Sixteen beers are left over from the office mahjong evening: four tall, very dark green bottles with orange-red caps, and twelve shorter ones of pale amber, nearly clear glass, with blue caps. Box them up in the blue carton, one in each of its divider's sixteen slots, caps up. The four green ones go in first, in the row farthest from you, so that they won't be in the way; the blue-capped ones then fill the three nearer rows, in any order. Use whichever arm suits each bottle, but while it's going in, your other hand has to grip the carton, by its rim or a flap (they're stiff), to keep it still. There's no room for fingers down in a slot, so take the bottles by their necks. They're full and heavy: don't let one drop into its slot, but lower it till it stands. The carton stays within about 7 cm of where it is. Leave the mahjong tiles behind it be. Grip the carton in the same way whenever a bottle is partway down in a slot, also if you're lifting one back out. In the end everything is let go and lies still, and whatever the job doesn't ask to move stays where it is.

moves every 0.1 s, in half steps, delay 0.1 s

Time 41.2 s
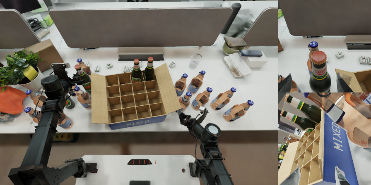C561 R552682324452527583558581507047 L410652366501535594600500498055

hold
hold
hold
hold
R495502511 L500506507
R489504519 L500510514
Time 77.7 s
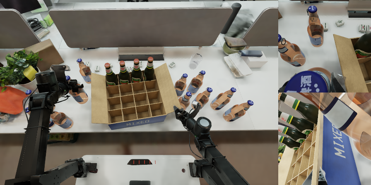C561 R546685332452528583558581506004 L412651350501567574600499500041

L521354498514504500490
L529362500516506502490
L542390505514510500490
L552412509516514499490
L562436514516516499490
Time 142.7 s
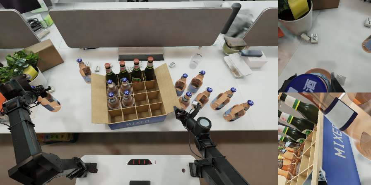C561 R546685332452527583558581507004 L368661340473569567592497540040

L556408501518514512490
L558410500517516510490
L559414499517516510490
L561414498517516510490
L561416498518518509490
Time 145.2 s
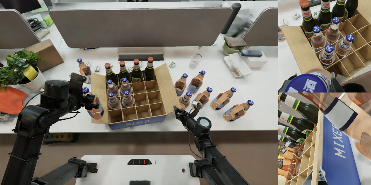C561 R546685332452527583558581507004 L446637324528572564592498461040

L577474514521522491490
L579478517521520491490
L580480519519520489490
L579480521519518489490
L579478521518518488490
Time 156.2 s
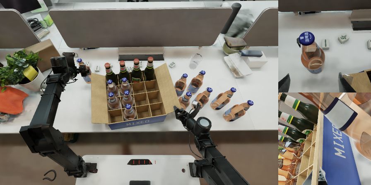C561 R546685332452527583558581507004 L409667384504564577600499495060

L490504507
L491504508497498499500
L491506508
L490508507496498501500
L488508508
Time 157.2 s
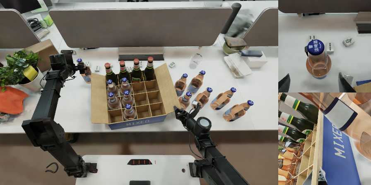C561 R546685332452527583558581507004 L405668389503564577600499497060

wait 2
L499506506
L498510516500500500500
L498524530
L499532542
L499536549
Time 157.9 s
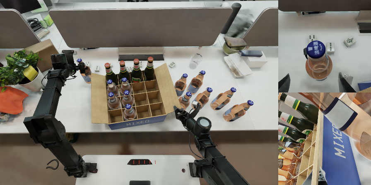C561 R546685332452527583558581507004 L405672392503565576600499497060

L499536549
L499532549
L500530546
L499520534503498501495
L498512523501498502495
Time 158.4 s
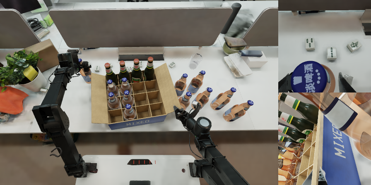C561 R546685332452527583558581507004 L405681402503565576600499497059

L499502513501498502460
L499496506503498501460
L499498503502498499460
L499498503502498499460
L498498501502498499460
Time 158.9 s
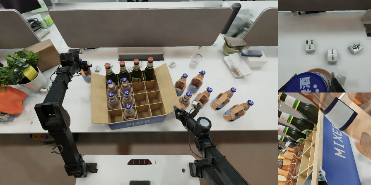C561 R546685332452527583558581507004 L405682404503565576600499497041

L498498501502498499460
L498450508513498501490
L499404513524500503490
L502386499521500503490
L503368491518500502490
L507344467521502503490
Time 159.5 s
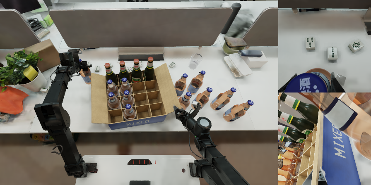C561 R546685332452527583558581507004 L405681401502569572600498499040

L507356481527502504490
L506354469527502504490
L508362454524502503490
L510362428518502502490
L511354420519500504490
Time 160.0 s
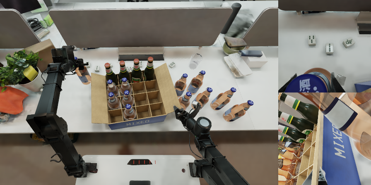C561 R546685332452527583558581507004 L406665391502569573600498499040

L512356425521500503490
L516370427521500503490
L519380427518502502490
L521392438519502504490
L522402447519504504490
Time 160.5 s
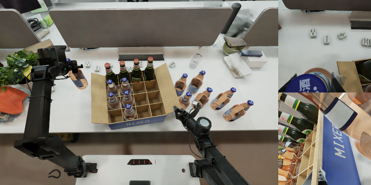C561 R546685332452527583558581507004 L409647371501569572600498501040

L524408453521504503490
L531412453521506503490
L535416452521508503490
L540422452520510501490
L544432454518510502490
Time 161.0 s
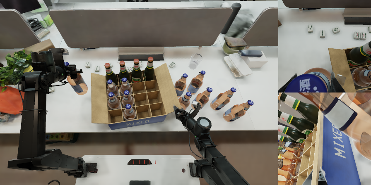C561 R546685332452527583558581507004 L415638358503569572600498498040

L546440454517512501490
L548444456517514501490
L550446457519514499490
L551450458520516501490
L551456458519516499490
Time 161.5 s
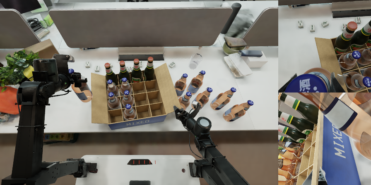C561 R546685332452527583558581507004 L426635345509570570599498489040

L553460460519518499490
L552464463519518499490
L554466466519518497490
L555470468519520497490
L559474473519522497490
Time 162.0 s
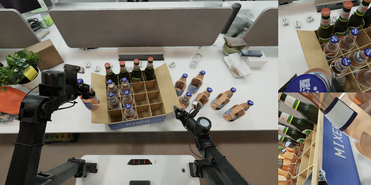C561 R546685332452527583558581507004 L440636332520571568596498473040

L561476476519522497490
L563480482520522494490
L564480488522522493490
L564484495522520493490
L559484502522518493490
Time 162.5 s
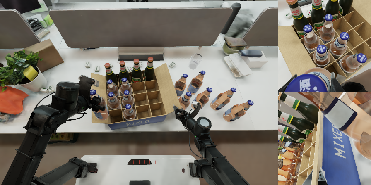C561 R546685332452527583558581507004 L452642324531572562590498457040

L542474508522512490490
L533472514522508490490
L532472515522508490490
L533474517522508490490
L531472513519508489490
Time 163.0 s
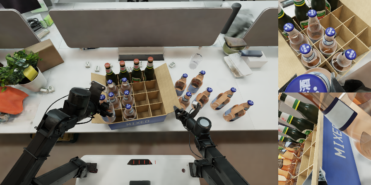C561 R546685332452527583558581507004 L460649322536572559586499449040

L524464515521506488490
L518462517521504488490
L516464516521504488490
L516468516519504489490
L517470515518504491490
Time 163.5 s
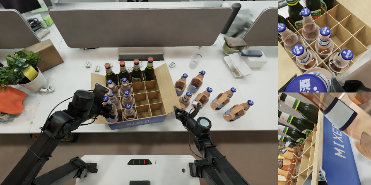C561 R546685332452527583558581507004 L462652322539571559585498447040

L516474513516502492490
L512470514516502492490
L506466513516500492490
L504464514514500493490
L504464514514500493490
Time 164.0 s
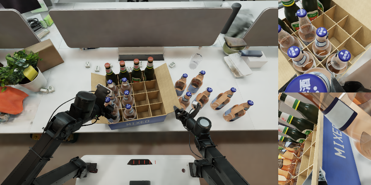C561 R546685332452527583558581507004 L464653322541570559584498445040

L506464513514500493490
L506464513514500493490
L506466513514500493490
L505468511513500494490
L506474508509502496490
L503486505506502498490
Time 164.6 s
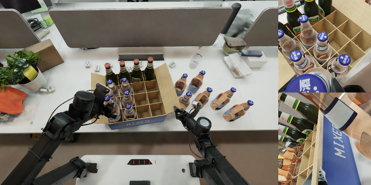C561 R546685332452527583558581507004 L464650324542566563584499445040

L501494502
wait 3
L499508498497500499490
L498516497
L499524496
L502530496
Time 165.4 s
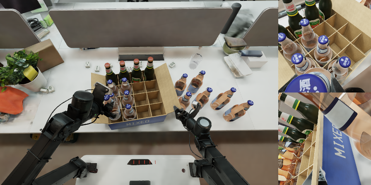C561 R546685332452527583558581507004 L464650324542565563584499445040

L503534498
L503538501
L504552502
L504566502
L504572502
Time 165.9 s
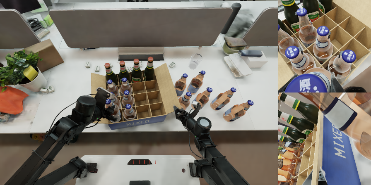C561 R546685332452527583558581507004 L464660324542566563584499445040

L503566501
L504542502
L505530504
L505528504
L503532501
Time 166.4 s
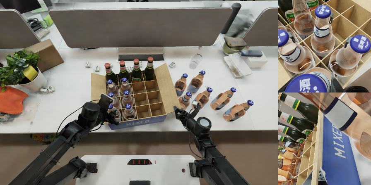C561 R546685332452527583558581507004 L464673324542565563584499445040

L502528499
L502522499
L503514501
L503512501
L503514501
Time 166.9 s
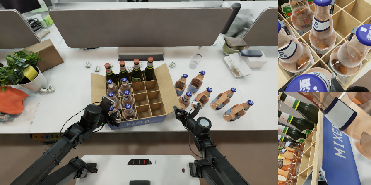C561 R546685332452527583558581507004 L464678324542566563584499445040

L503518501
L502518499
L502512499
L502506499
hold
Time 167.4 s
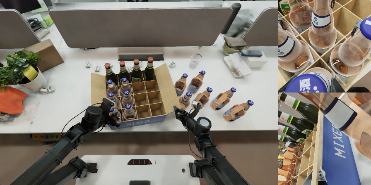C561 R546685332452527583558581507004 L464680324542566563584499445040

hold
L502504499
hold
hold
hold
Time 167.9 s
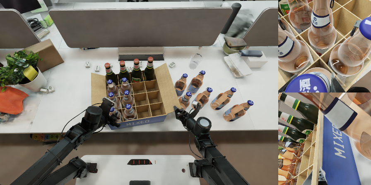C561 R546685332452527583558581507004 L464681324542566563583499445040

hold
L499512498497500502490
L498524497495500503490
L498520497495500503514
L498516497495500503513
L496516493493500504511
L487544480483500511500
L484558472478500514500
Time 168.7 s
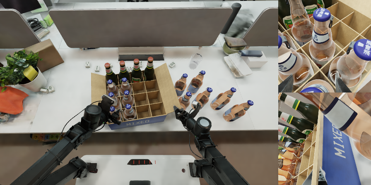C561 R546685332452527583558581507004 L466676327546558568583499445052

L485558474478500514500
L484550477480500513500
R500500500500500500540 L483526475487500509500
R500500500500500500540 L483500475493500504500
R505496489501500497540 L477480470494496499500
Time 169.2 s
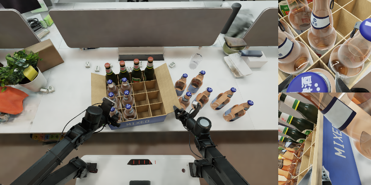C561 R546685332452528583557582506023 L464680324543565563583499445052

R512492478501498497521 L471470464494494494500
R521490467501498494508 L464476464491486482500
R525492462501496490500 L459486467488480475500
R527488475503492476500 L461496471484478470500
R525486491503488464500 L464500471484478470500
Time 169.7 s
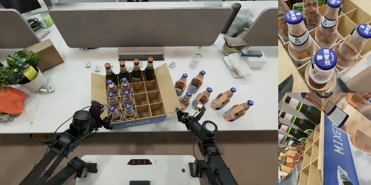C561 R551682327452528583559580507053 L457673317544561566588487454052

R523482502504486456500 L468502473486478468500
R521484503505484453500 L469500475486476468500
R519488504505482453500 L471500478487476466500
R518486502505480453500 L471502478487478466500
R517486503505480453500 L473502477488478467500
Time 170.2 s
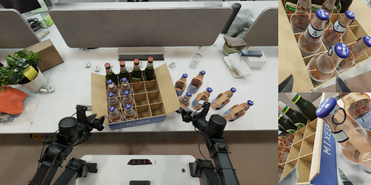C561 R557679327455541580580559515054 L449671313545553572588462472052

R517486503503480455500 L474502479488478467500
R518486505503482455500 L474504479489476466500
R519486504502482453500 L474506479489476466500
R523486506502484453500 L473510477491476465500
R523486506500484454500 L473514477492476467500
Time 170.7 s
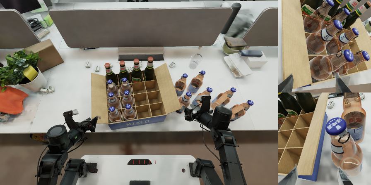C561 R561674329460553575591530528054 L442670309542544579579439492052

R527484508499484452500 L476526475492478467500
R530480509498486453500 L479532476492480467500
R529482507498492465500 L492540481492486470500
R524486503498498479500 L504540488493494476500
R518488502498500489500 L507534493496496479500
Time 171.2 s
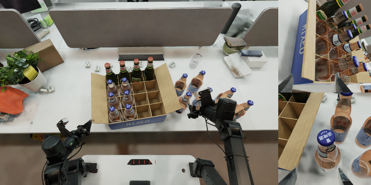C561 R567670331471564571593502536054 L437676304538537585563422506052

R515488504500500493500 L502524496497496485500
R509494503 L504518499499500491500
R504498502 L507518500
L509518499
L506518501497502499500
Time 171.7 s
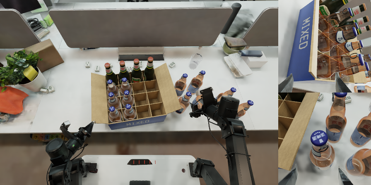C561 R569669331474565571594500535054 L439680304540534585556418506052

L504518502
L503514501
L500508500
L498506501
L500504500
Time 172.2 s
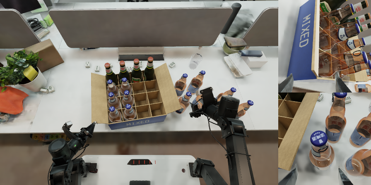C561 R569668332474565571594499535054 L440683304541534585556418506052

L500506500
L499506498
L499504498
L502504499
hold
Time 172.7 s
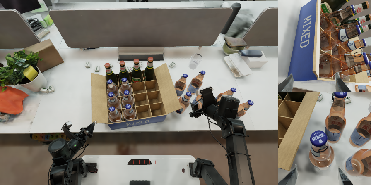C561 R569668332474565571594499535054 L439683304540534585556418507052

hold
hold
hold
R497506507 L504504509
R494512513 L509508521
R490524528 L515512540
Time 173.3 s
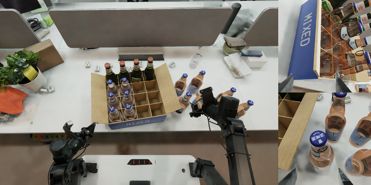C561 R569669332474566571593498536054 L440684305541536584556418508052

R485534539 L517512554506498498500
R482538546 L512506547506498498480
R482536548 L507496536509498499480
R483534547 L503490519507500500478
R484532544 L501490509506500498488
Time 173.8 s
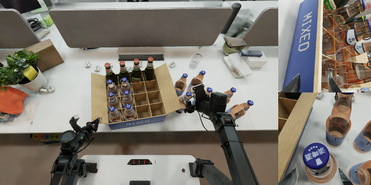C561 R565679342474567570593498536054 L444689313542536583556418508028

R489522534 L501490504504500499493
R491514523 L501492502
R496506512504502502460 L501492502503500501478
R497502507501502502460 L503492501503500501478
R499500503501502502460 L501494502503500501490
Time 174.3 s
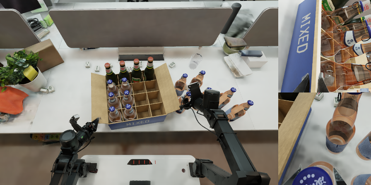C561 R563682346474566571593498536040 L444688314542535584556417507007

R501500502501502502461
R501500502501502502461
R501500502501502502461
R502470506508502502490
R499440510518502502490
